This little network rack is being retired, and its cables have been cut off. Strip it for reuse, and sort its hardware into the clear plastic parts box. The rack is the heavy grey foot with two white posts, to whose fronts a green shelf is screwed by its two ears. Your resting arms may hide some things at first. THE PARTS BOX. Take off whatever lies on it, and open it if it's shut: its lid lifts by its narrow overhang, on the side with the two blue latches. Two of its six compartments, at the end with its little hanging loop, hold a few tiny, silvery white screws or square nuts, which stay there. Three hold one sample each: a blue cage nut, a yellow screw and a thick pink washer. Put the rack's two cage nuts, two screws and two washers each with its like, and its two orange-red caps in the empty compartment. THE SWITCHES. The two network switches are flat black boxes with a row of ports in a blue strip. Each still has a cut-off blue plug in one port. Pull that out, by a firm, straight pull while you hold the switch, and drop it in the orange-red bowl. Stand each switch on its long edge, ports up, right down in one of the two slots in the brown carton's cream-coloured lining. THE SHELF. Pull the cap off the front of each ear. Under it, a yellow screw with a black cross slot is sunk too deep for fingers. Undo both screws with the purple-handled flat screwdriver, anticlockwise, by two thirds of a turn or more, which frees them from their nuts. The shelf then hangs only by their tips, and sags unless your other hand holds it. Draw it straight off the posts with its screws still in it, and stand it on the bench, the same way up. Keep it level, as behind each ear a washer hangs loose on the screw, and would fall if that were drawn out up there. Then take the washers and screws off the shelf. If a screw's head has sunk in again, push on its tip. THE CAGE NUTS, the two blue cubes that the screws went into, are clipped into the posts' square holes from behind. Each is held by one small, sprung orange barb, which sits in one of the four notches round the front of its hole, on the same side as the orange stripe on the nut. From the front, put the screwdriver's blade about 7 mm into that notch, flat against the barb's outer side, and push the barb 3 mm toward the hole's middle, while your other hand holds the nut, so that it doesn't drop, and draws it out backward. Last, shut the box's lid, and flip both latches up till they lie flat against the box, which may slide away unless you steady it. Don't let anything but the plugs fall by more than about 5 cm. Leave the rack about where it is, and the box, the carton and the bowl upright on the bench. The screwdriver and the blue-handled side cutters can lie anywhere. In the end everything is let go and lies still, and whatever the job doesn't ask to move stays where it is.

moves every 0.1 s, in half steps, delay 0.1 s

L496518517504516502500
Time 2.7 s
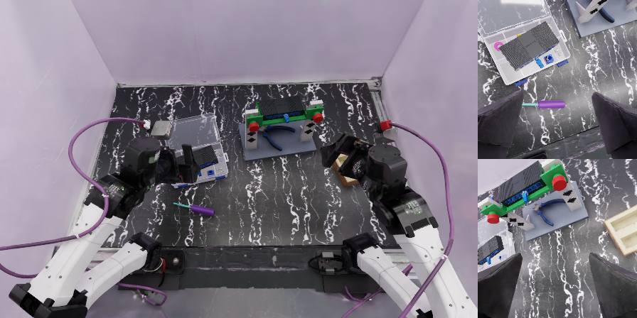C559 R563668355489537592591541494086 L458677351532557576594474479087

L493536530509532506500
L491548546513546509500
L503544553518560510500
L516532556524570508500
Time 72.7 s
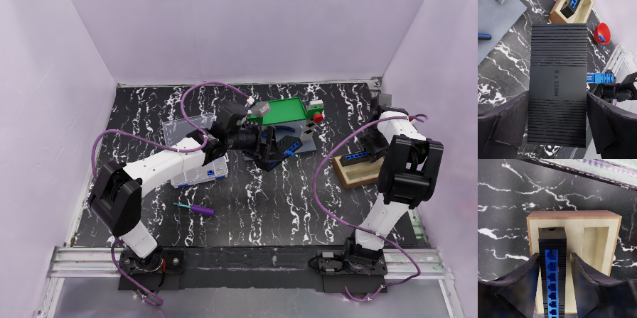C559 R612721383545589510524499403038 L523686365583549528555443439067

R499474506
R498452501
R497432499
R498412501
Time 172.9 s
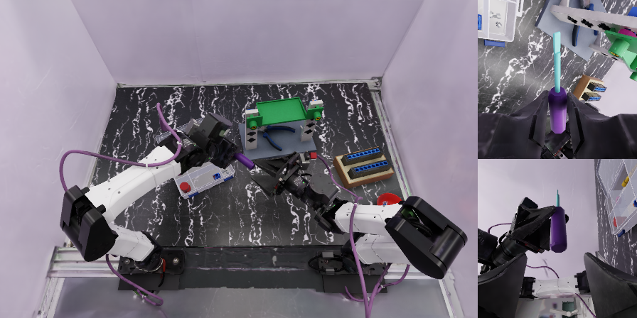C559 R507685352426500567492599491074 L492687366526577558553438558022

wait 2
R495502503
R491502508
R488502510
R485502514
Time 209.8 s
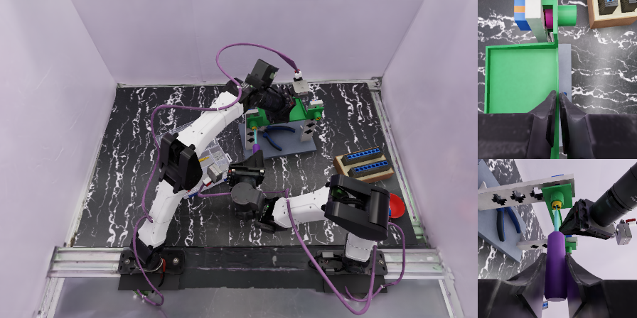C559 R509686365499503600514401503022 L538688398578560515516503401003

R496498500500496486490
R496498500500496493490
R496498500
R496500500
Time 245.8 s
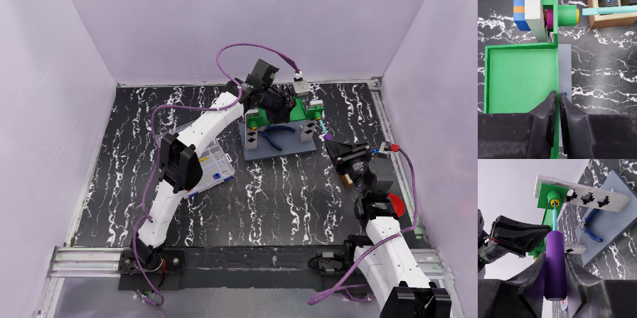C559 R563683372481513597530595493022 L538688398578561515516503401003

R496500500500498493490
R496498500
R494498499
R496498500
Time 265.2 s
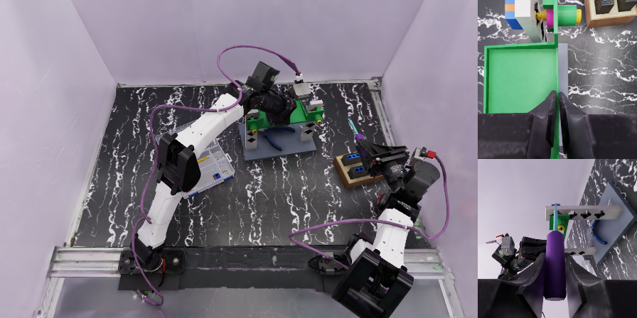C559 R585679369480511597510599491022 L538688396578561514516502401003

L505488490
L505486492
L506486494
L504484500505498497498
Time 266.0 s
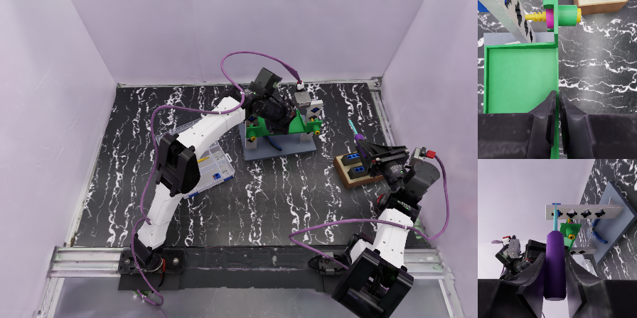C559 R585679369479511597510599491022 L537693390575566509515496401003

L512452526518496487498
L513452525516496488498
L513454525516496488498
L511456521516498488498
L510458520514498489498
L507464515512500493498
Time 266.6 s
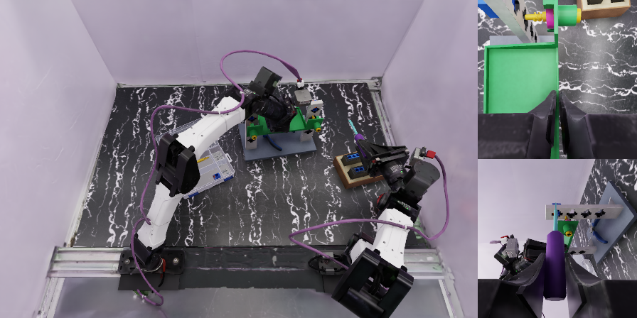C559 R585679369479511597510599491022 L538691392576564512516499401003

L504478510507500496498
L500494504
L498510501
L496516498
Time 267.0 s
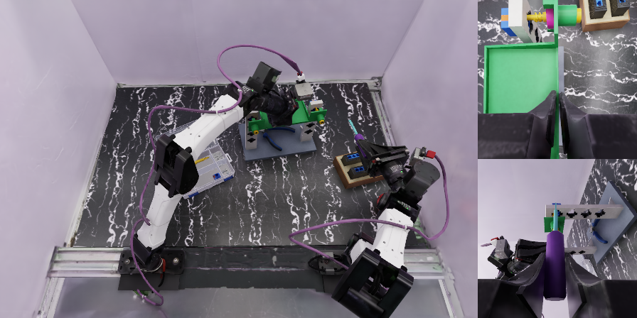C559 R585679369479511597510599491022 L539685393579560515516503401003

L498516497
L498516497
L498516497
L496516498
L498516497
L498516497
L498516497
L498514494
L499514491
L500512488
L500506486
L502498485
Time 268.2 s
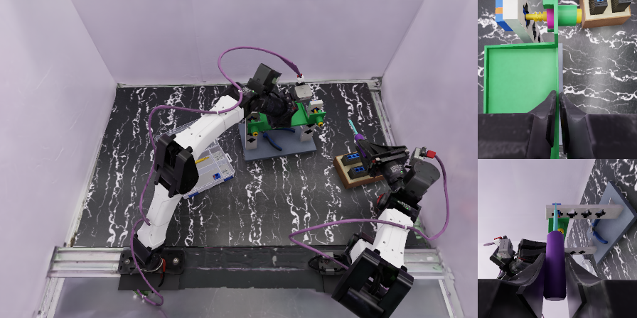C559 R585679369479511597510599491022 L538688393577562514517502401003

L505488482
L509476480504500495498
L512468481507500493498
L512464485506502491498
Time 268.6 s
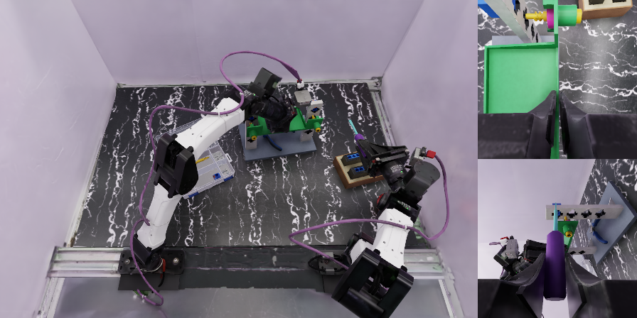C559 R585679369479511597510599491022 L537691391575564513517500401003

L512464493506500491498
L512468497506500491498
L511472498505500492498
L511474498505500492498
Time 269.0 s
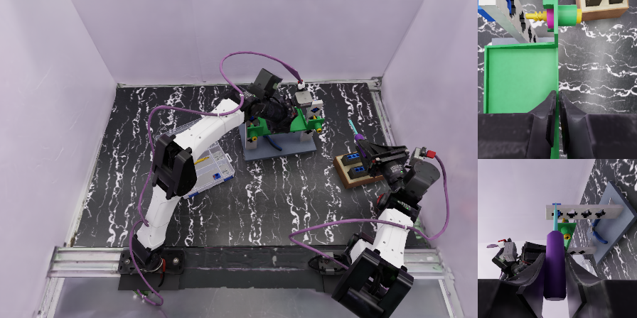C559 R585679369479511597510599491022 L538690390576564513516501401003

L508476497503500493498
L507480496
L505488497
L503496498
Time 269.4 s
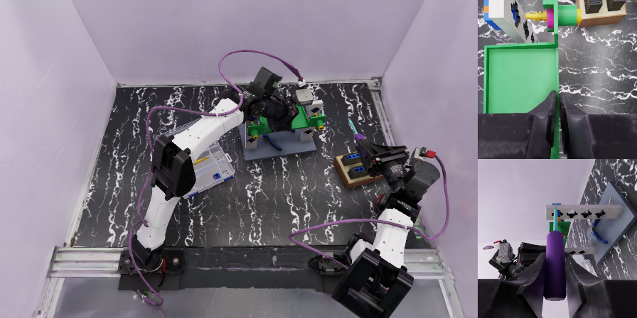C559 R585679369479511597510599491022 L538687390578561515516503401003

L502504499
L500506500
L500506500
L500506500
L500506500
L500506500
L500506500
L500506500
L500506500
L501506487
L506504475
L508506460
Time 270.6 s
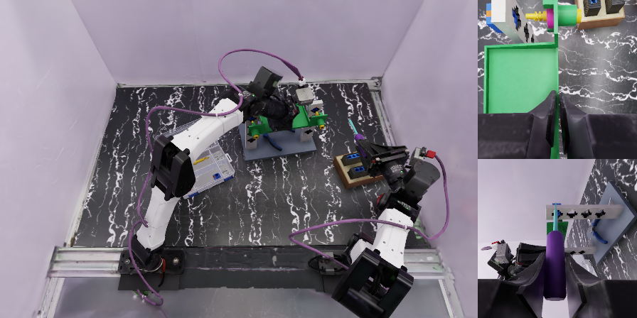C559 R585679369479511597510599491022 L539686389578561515517503401003

L509498447
L510482441
L511468446508496495498
L508468452510494494498
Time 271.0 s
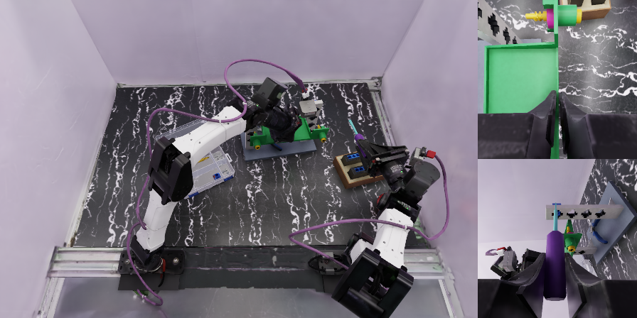C559 R585679369479511597510599491022 L540691380577564510514499401003

L505476456508494495498
L498496456507492496498
L492512453505490497498
L482528452503490498498
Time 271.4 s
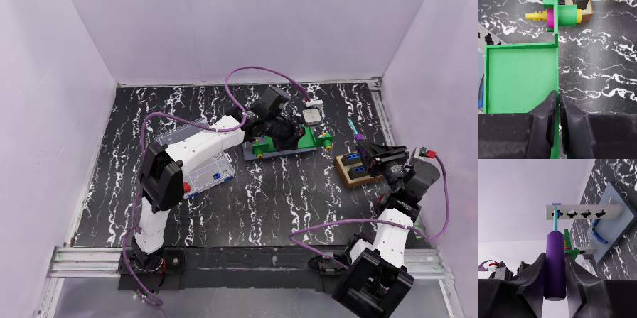C559 R585679369479511597510599491022 L541689371578562510513500401003

L478532455505488497498
L477532460507488496498
L475534461508488495498
L475538461507488493498
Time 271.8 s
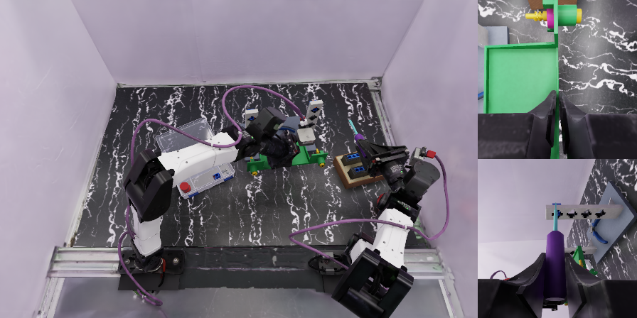C559 R585679369479511597510599491022 L536697360576564510515498401003

L476542458507488493498
L485528476507488493498
R471504507503500505490 L490530485507488493498
R442508513504500510490 L494536490507488493498
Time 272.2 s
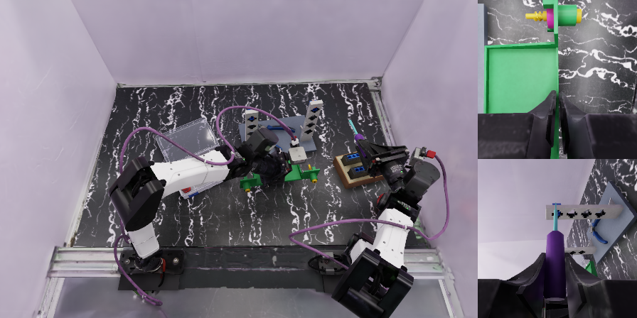C559 R585679369479511597510599491022 L532705351576564511517498401003

R444508512505500511490 L493530497507488493498
R436508515505502516490 L492542491507488496498
R449504520506508517490 L493542493507488496498
R455504519505510516490 L496534498508488495498
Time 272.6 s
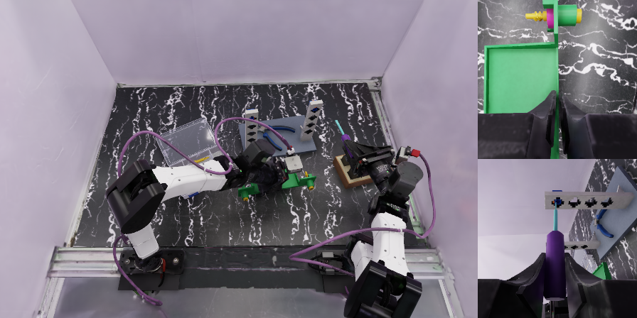C559 R575681370475509596508599493022 L530711348576563513519498402003

R459498517506508513490 L493536497507490496498
R478494521507512512490 L497530502507490496498
R480496520505512511490 L498530504507490496498
R479498516505508511490 L497528502505490497498
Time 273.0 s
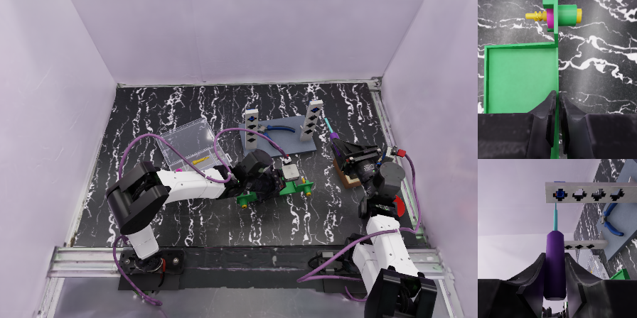C559 R567681372475505597505600496022 L528717345576563515521498402003

R488498515502508511490 L497528502505490497498
R492496514503508508490 L498528504504492500498
R491492513504506507490 L496528505504492500498
R489492512503504505490 L496528505504492500498
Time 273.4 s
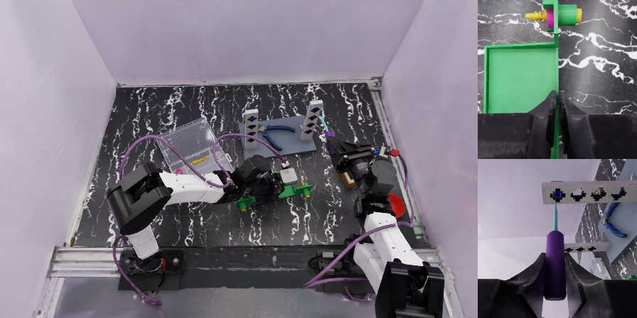C559 R564683375477506597503600495022 L528719344577562516522498402003

R491490508503502505490 L496528505503492501498
R489488509503502505490 L493532504502492503498
R489484512506502506490 L495534503502492503498
R488484510506500506490 L494532506502492503498
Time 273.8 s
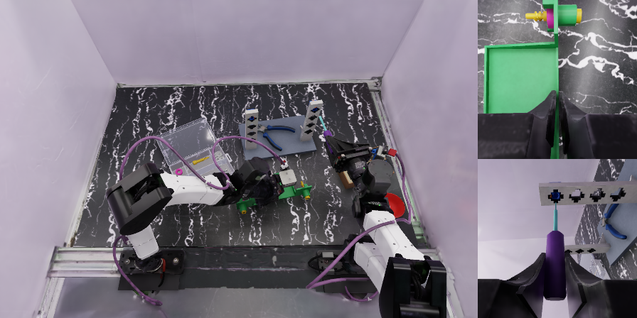C559 R563684376478506597503600494022 L528720343578560517522498403003

R493482507506500506490 L492532505503492505498
R495478503506502506490 L493530507503492505498
R495476503506500506490 L494530509503494505498
R495478503506500506490 L493528507502494506498
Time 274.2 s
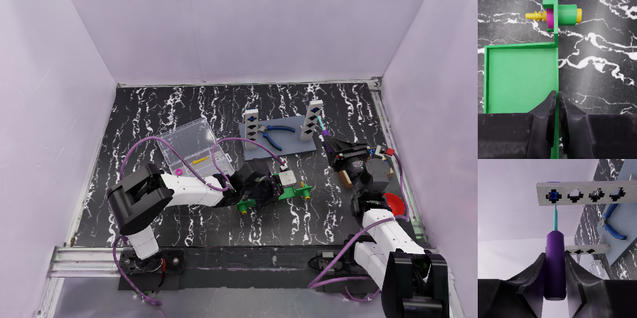C559 R563684377478507597503600494022 L528721343578560518523499403003

R494478502506500506490 L493528507502494506498
R494478502506500506490 L493528507502494506498
R497482502 L493526504500496504498
R501486502 L496518500
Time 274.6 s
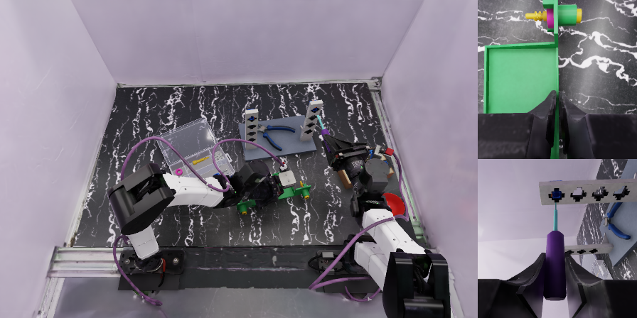C559 R562683377478505597501600495022 L528723344577561520525500403003

R501490502 L500506500
R500498500 L503496501
L506494501
L503496501
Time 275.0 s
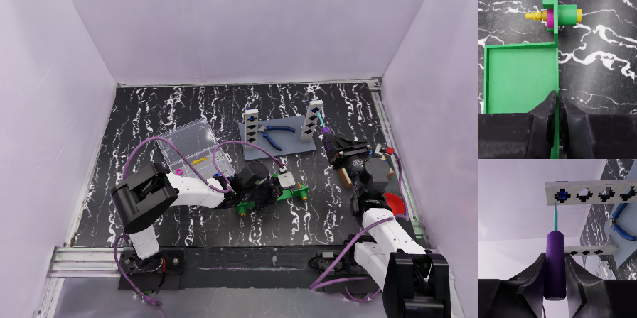C559 R562681377478503598500600497022 L527725344576562520526500403003

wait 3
R499502503 L502508499
R499502506 L500518500
R499502506 L500518500
R498502508497498499490 L499524498
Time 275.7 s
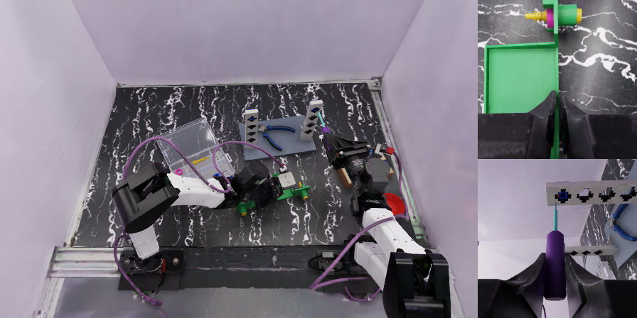C559 R562681377478503598500600497022 L528725344577561521526501403003

R498500508 L496524498
R498498508 L496522498
R498502508 L496520498
R496504509494498499490 L496520498
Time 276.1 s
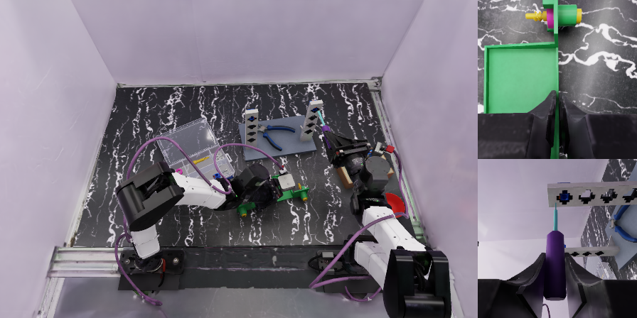C559 R562681378478503598500600497022 L527728344576561521526500403003

R498504511 L499514498
R496502512 L499512498
R496510512493498500490 L496508498
R496514512492498498490 L496506498
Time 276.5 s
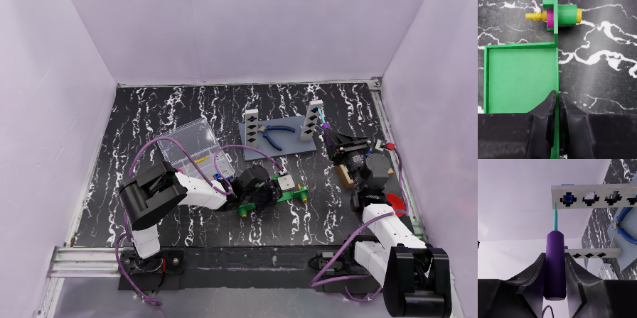C559 R562679380478503598500600497022 L528729344577561521526500403003

R495512508493498500490 L495506496
R496510505494498499490 L495508496
R497514502494498499490 L495506496
R499514503494498499490 L498504497
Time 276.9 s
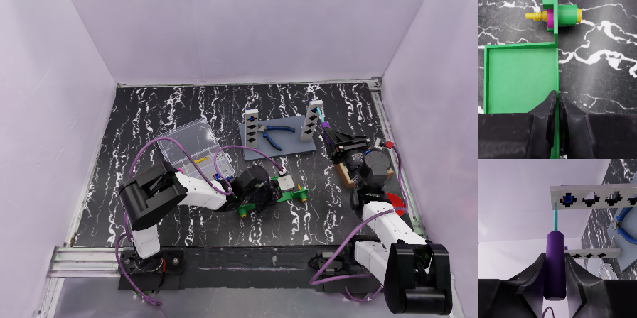C559 R562679380477503597500600497022 L527730344577561521526500403003

R499514503494498499490 L498504497
R499512503 L499504498
R501508502 L499504498
R500504500 L499504498
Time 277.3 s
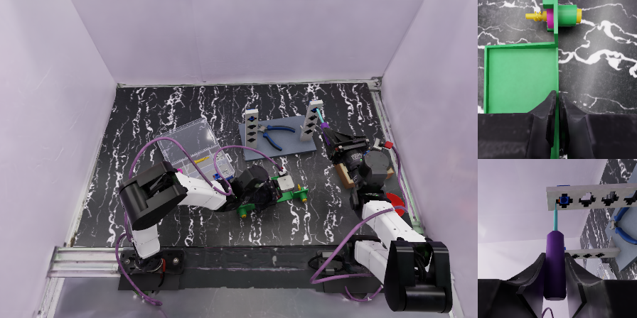C559 R562680381477505597500600495022 L527730344577561521526500403003

L499504498
L499504498
L499504498
L499504498
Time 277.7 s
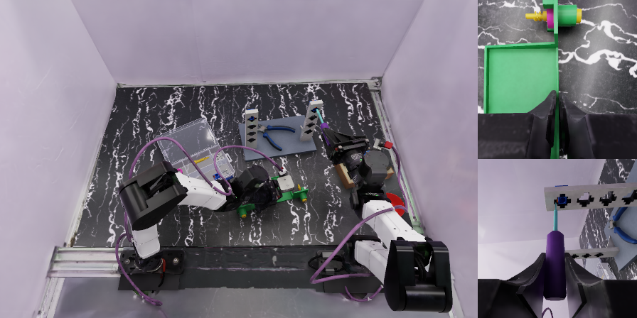C559 R562681381477506597500600494022 L527730344577561521526500403003

L499504498
L499504498
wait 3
L497502499498500501520
L497502499498500501520
L497502499498500501517
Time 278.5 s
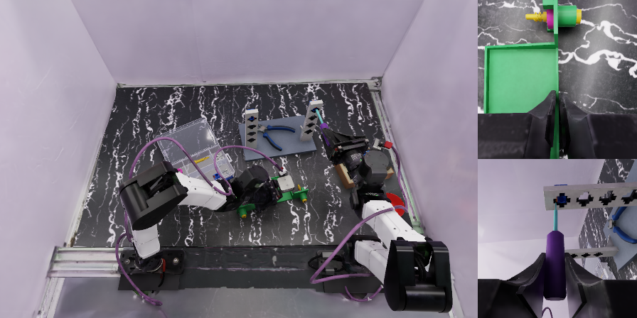C559 R561681381477506597500600494022 L528729344577560521525500403012

L492510498497500507500
L489512498497498507500
L489512498497498507500
L489512498497498507500
L490480499497498507500
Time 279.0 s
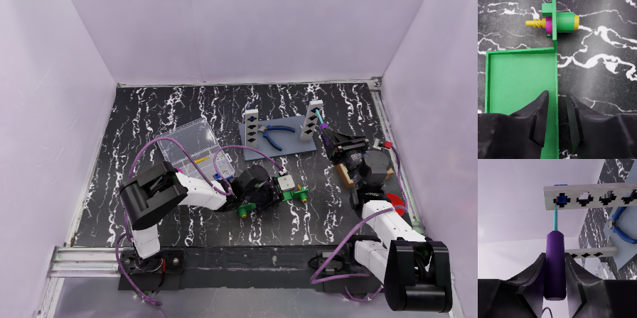C559 R561681381477506597500600494022 L528729344578559520525500403022

L492446498
L497410507497498502500
L504380514497496495500
L514366529486488485500
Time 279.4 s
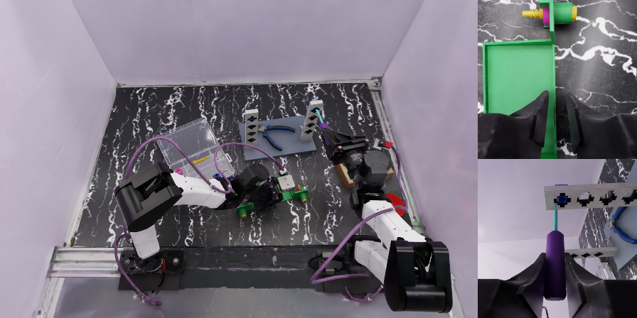C559 R561681381477506597500600494022 L527726343575563518525499403022

L514374536474480481500
L510388541461474480500
L510396539456472478500
L512392535453474475500
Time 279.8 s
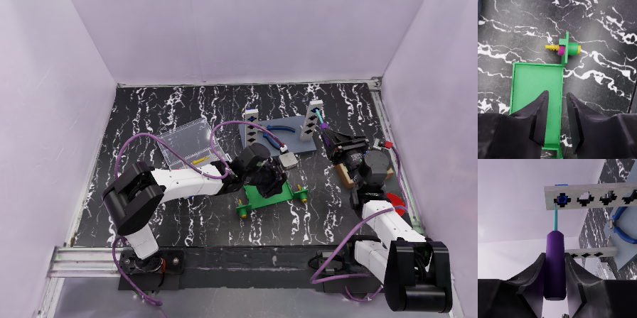C559 R561681381477506597500600494022 L529710350578559520533487406022

L516388533454474472500
L517388534454474472500
L517390534452474473500
L518394536451474474500
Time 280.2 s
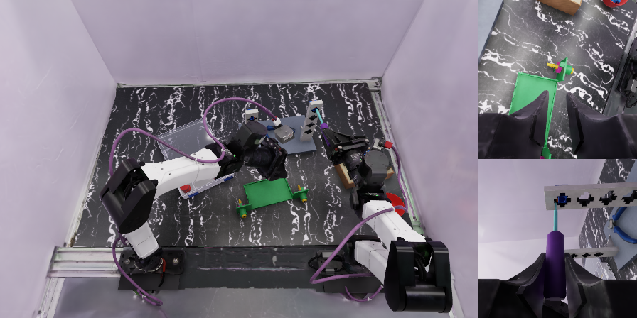C559 R561681381477506597500600494022 L532695356582553520542465416022

L518400536449474475500
L518416543447474477504
L520424547447474477500
L524436556447474477506
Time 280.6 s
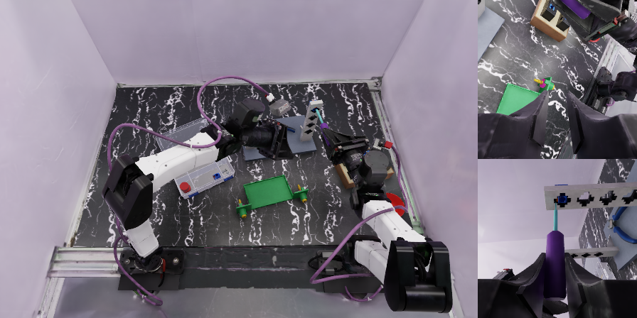C559 R561681381477506597500600494022 L534681363586547520547444432024

L525446562449474475500
L527454566451474474505
L528460570451472474500
L532458572452472473505
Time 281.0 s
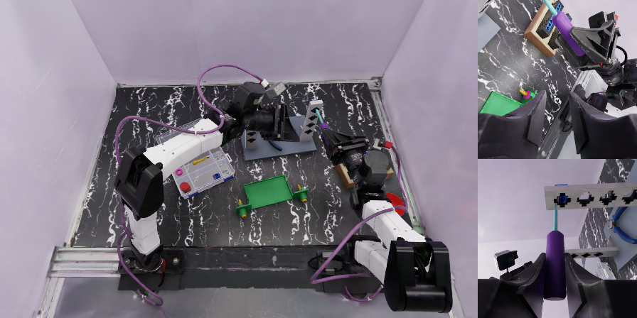C559 R561681381477506597500600494022 L538675373588543522548426454030

L534452576456472471500
L532450577456472468505
L531446580456472468500
L529448583458472467505
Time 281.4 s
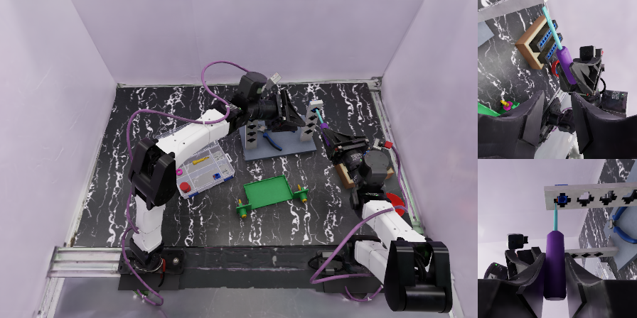C559 R561681381477506597500600494022 L542673384588540525545413479035

L528450586459472469500
L521458579472480475500
L515464573484488482500
L508472561493494488505
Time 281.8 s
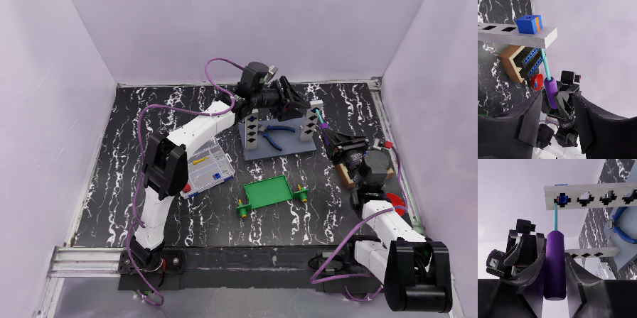C559 R561681381477506597500600494022 L547670396589535529537407501038

L503480553497496492505
L497488544498498497506
L500494540
L499498539
